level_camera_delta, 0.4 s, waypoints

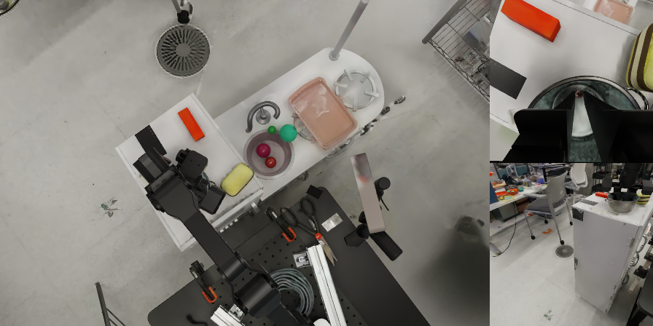R -130 1126 127, 10 96 27, 87 5 -49, 11. Camera 1146, 0 99 15, 100 0 0

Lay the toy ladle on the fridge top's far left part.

R490447498506496502496
